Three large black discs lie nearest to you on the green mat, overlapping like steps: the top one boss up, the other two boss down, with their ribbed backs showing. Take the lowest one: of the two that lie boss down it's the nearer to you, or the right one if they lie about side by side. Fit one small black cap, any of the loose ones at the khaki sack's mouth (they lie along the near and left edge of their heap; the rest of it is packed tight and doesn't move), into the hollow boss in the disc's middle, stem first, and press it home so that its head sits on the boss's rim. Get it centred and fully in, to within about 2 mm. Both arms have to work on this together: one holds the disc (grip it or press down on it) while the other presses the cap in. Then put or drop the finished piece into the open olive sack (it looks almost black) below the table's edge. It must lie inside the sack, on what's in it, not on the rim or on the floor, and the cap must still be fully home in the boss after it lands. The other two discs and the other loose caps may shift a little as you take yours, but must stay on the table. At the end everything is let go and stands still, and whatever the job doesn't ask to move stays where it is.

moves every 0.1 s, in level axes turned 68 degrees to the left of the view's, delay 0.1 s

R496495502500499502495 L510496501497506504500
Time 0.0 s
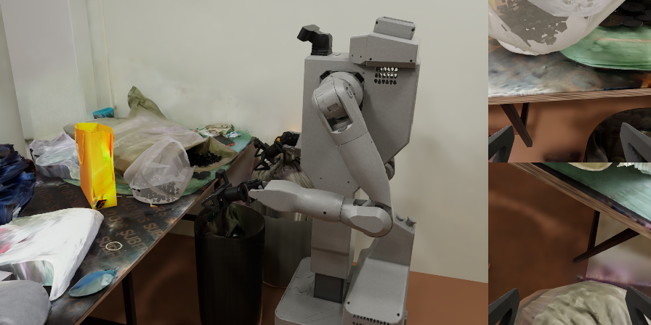C562 R579655324503563578587460530089e581644176 L452649326500534594600499500089e457641167

R493491504500499504495 L519491501494511508500
R489483507500498506488e486506512 L529483502491518514495
R487477509500498507491e481507517 L532476505490521517495
R487475511501499508486 L537474506489525519493e426502548
R486476511501498508491 L541473506488526520500e420499563
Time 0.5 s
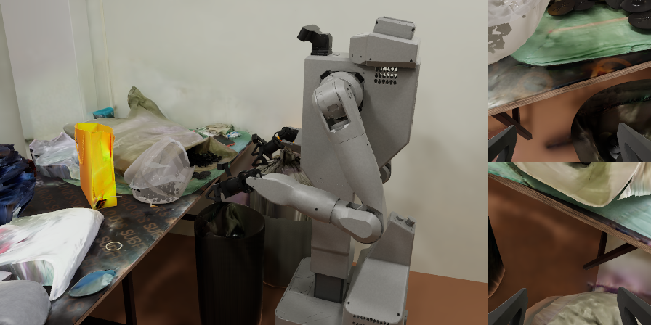C562 R572647326492563577589469534070e577646180 L467646325518550585595513472083e445642174

R487477510500498508487 L540475504485527521494e511518559
R493486507500499504491e478505514 L528477505491521517500e537519544
R493485508501499504500e473505515 L534476505488521517500e554522554
R487485510500500508491 L543476507484525518495e542519573
R482484512500498509491 L546474511482528522495e523514594
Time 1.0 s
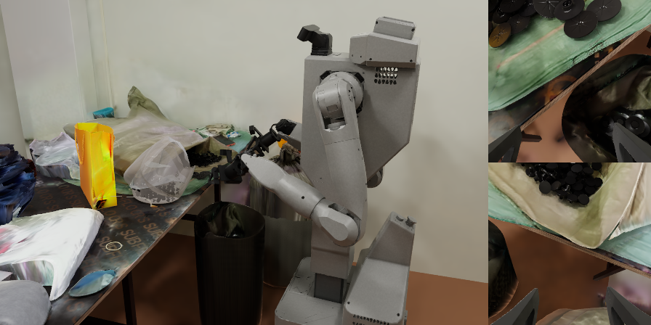C562 R567639329483562577591480537051e570648189 L479641326529565570578526443074e441646191

R486483518501498507489 L547472519481532525500e501506617
R485487518500498508494e478504527 L546473525479534528500e485496635
R485492521500498508491e474503528 L543476532477536530500e472482651
R484495523500498508494 L541476538476539533500e427451676
R484497524500498507491 L535479547475542537500e405420695
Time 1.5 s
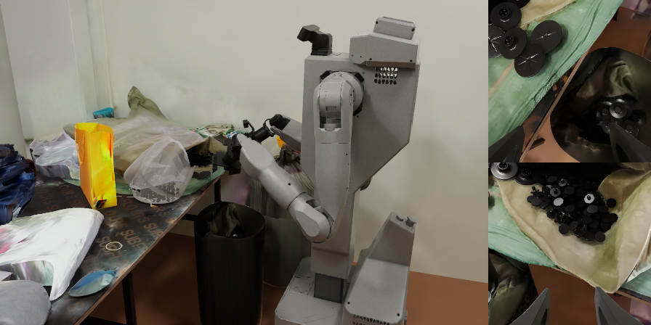C562 R559632338471558576591491541034e563649200 L494636330537577552553528420072e442648214

R485498525500498507494e482500528 L532481555473545541500e395385716
R485501525500498507492e480499525 L528483563470549546500e401356729
R484503524500498507500 L524485571468553551500e415332738
R489508519500499504500 L517493574467553554500e427321733
R493512514 L508502577467554557500e442316727
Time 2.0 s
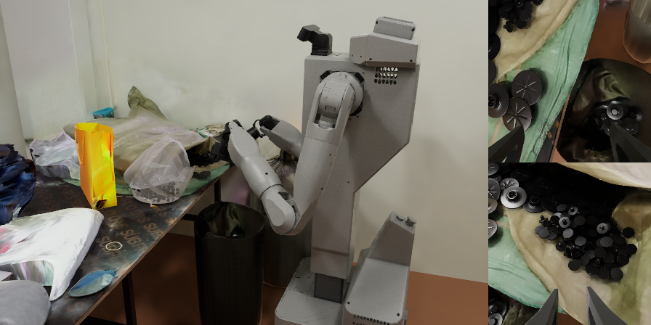C562 R552633349463554576589499545023e557649210 L509633335541583537529527408072e433642239

R495511509 L497510575468550557493e449318712
R497509506 L487517574469547557493e457322697
R498505503 L475517571472542556500e460330680
R498502502 L465516569474536553500e464338663
L456513567477530550500e466347646
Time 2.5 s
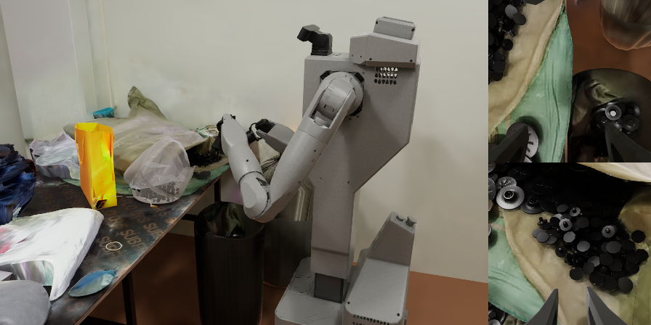C562 R551636351462554575589499545023e555649212 L522634338538590521502522402065e429631261

L449511565480525547500e468357629
L444508563482520544500e471368614
L442504559485516540500e473379599
L441501556487512535500e476391584
L442498552489509531500e478404570
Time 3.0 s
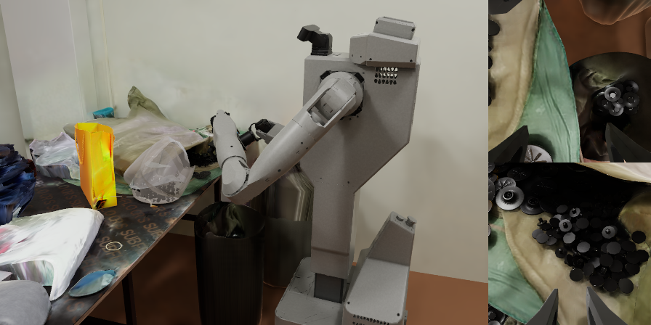C562 R551636352463554575589500545023e554649212 L523638343523597507482512402065e426616279

L446495547492506526500e481417557
L451492541494503521500e484431545
L458491534496501516500e487446533
L468490527498500511500e490461523
L479490519500499506500e493476513
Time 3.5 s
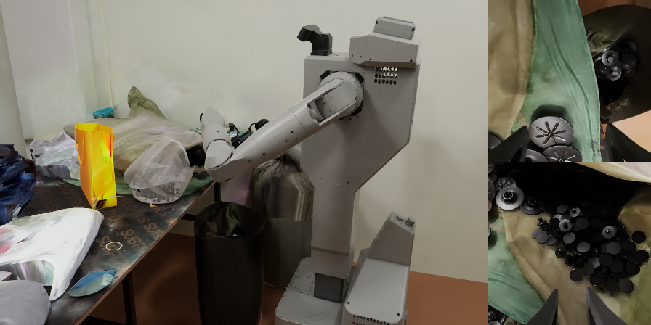C562 R551636352463554575589500545023e554649212 L512639352502600499474499403065e422601291

L491492510
L497497502
L498501500
L498501500
L498500500
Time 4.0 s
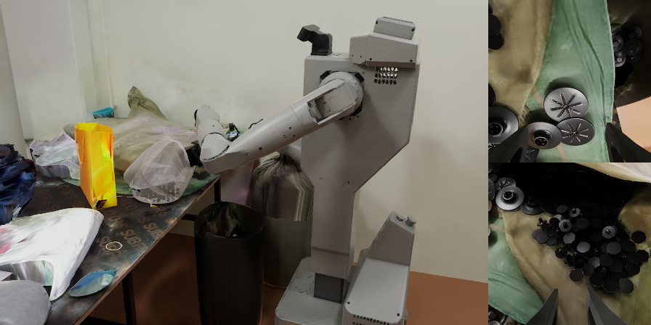C562 R551636352463554575589500545023e554649212 L509636355501600500475500403065e421595294

hold
hold
hold
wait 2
R500502502499500500500 L499503501
R500504504 L499506501
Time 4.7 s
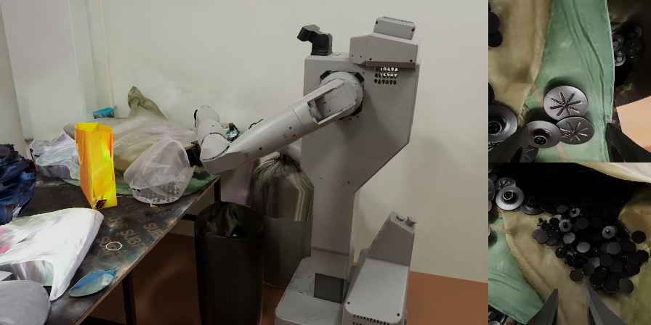C562 R551636352463554575589500545023e554649213 L509637355500600500475500403065e421595294

R500504504499500499500 L499506501e495488505
R499504504498500499500 L499506501e494484506
R500505505 L495503504
R499504504499499499500 L496497510
R500504504e509501504 L497502505
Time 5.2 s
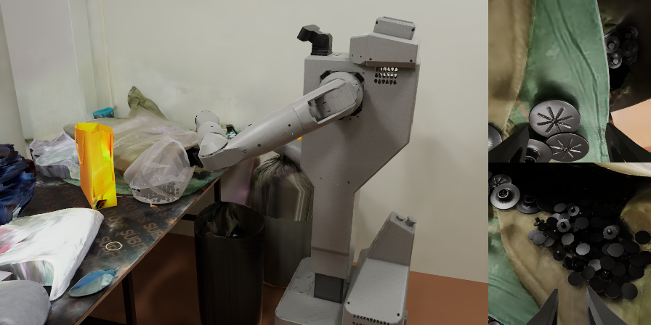C562 R550639354463556574590501544023e555649215 L509641354501600498475499403065e419593295

R499505504498499499500 L498506503e497488505
R501505504 L498505503e496485506
R502504504499500498500 L496503503
R500504504 L498499509
R500504504499499499500 L499502505
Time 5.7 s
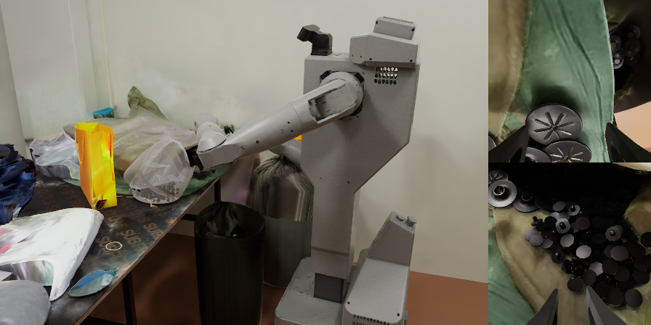C562 R549641356463558573589501545023e556649217 L508644354500600498475498403065e418590295

R501505504 L499504502e499492504
R500505505499500499500 L500506502e499491504
R500505503 L498503503
R499505503 L498498506
R499505503 L499499503
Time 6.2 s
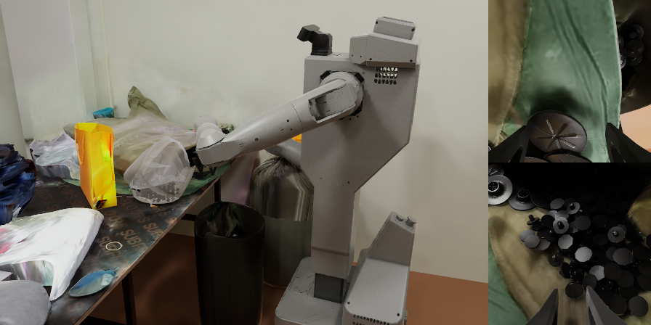C562 R549643358463559572589501545023e557649219 L508647354500600498474498403065e417588296

R499505503 L500499502
R500502502 L500499502e499492503
L500499502e499492503
L499497503
L499499502
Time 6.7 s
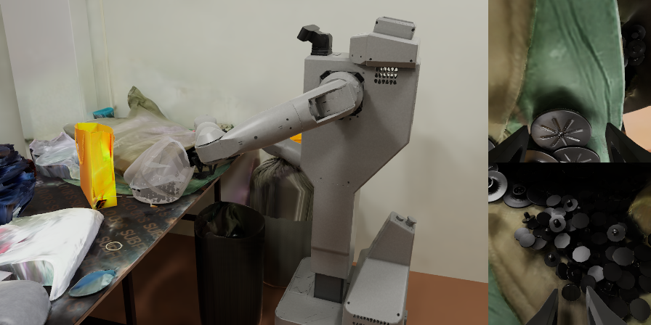C562 R549644359463560571589501545023e557649219 L508646355501600500475500403065e417587297

hold
L500501498
hold
hold
hold
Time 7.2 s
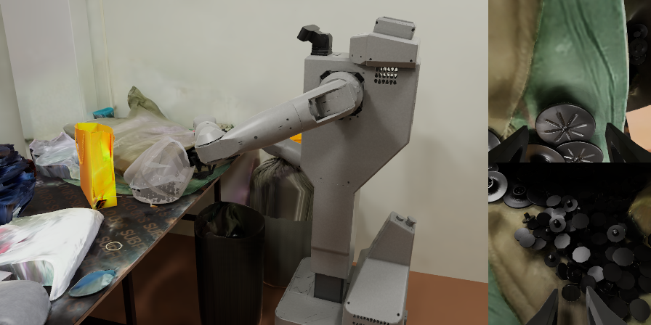C562 R549644359463559571589501545023e557649219 L508646355500600499475499403065e417587297

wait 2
R499502501 L501502501
R498504502 L500504503
R498505502 L501505501
R498504502 L501505500
R498502501 L501503499e501495503
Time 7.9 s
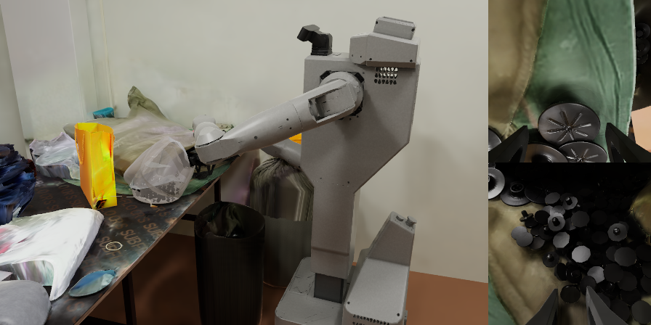C562 R549646360464560571589500545023e556649219 L507647356500600500476500403065e417586297

R498501501 L500502500e500494503
L500501500500500501490
L501500501500500500490
L501499501500500500495
hold
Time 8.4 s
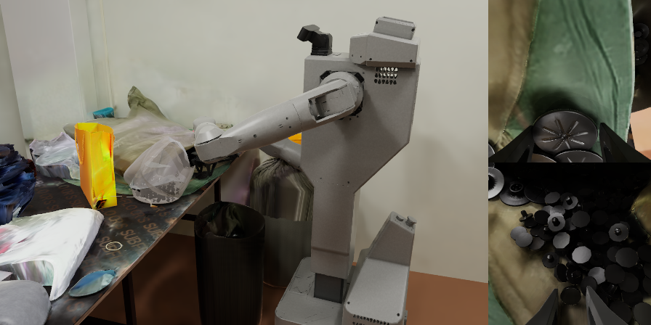C562 R549646360464560572589500545023e556649219 L508648355500600499476499403054e417585297

hold
hold
R500500500500499500486 L500500500500500500460
R500500500500499500486 L500500500500500500460
R500500500499500500494 L500500500500500500460
R501500500499500500494 L500500500500500500460
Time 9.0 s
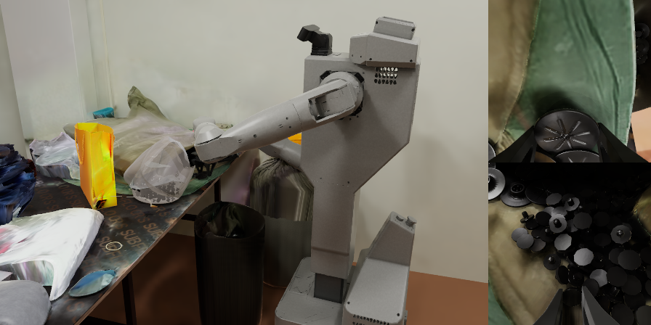C562 R549646360463560571589500545015e556649219 L507648355500600499476499403049e417585297

R501499500500500500494 L500500500500500500460
R501499500500500500504 L503499500
L506498500
R501495498 L509497500
R502489496500498500500 L512496500
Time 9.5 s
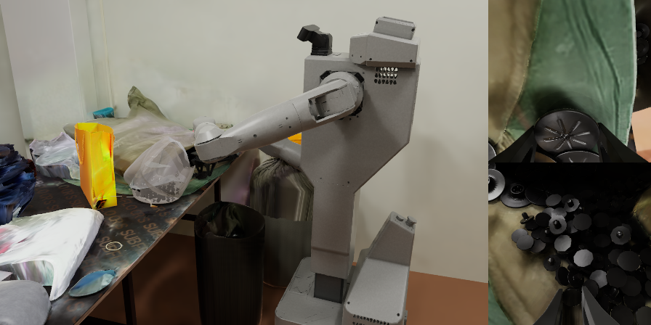C562 R548646360463560571589501545015e557649220 L508648355500600499476499403049e418585298

R502483495501495501500 L512491500
R504480496502492502500 L509487500
R504479498502490503500 L507481501
R505479499503489503500 L506477501e501480509
R505486501502493501500 L505484500e500484507
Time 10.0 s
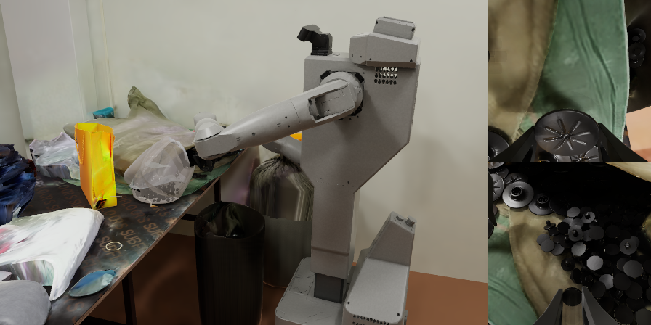C562 R548638357449556565581505559015e564649222 L511642356500600499477499403049e420583300

R504495501 L503490501
L502497501
L501501498
L501502498
L502501499
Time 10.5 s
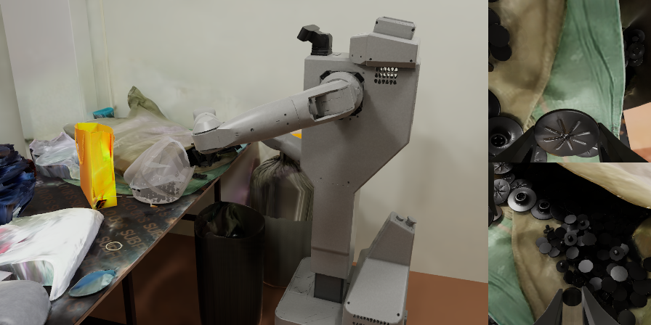C562 R550636358449556565580503560015e569649224 L512639357500600500476500403050e419580301

L501500500
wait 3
R501494499501496502500 L506496497501498494490
R503489499502492504500 L511493494501495487490
R508483500503487505500 L515492487500491480490
R515479502504485504500 L512494487501488477490
R515477502504484504500e522494523 L513495484500488475490
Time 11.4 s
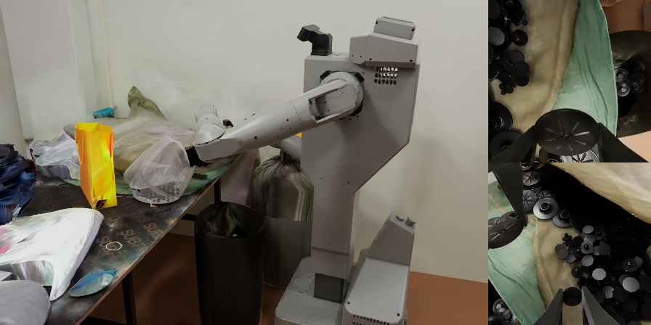C562 R549630356433549555567508574015e574648228 L520634355524597505486508401050e417588295

R513477501504484505500e518493524 L518493481500488473490e488556456
R511477502504485506500 L520492480501487470490e493563450
R507479500504483507500 L522489482502485466490e498569442
R511480501504484506500 L522487484502484463490e503573434
R511481502504484505500e538487521 L522486485502484459490e509577427
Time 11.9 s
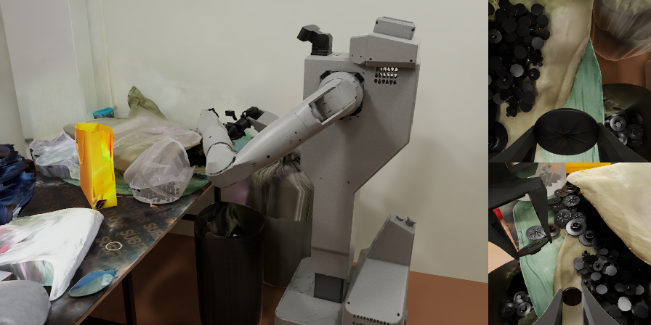C562 R553619354413536534540510591015e586645239 L528630350551585512502512401050e414606282

R508482501504484505500e542485519 L523484486501487454490e513576422
R510485499503483505500e540483519 L524483488501489450490e518575419
R510488500503484505500 L524481491502491446490e524573418
R507489501504484505500 L523481493502493443490e530570418
R502489500504483506500e525483521 L520481497502493440490e536566419
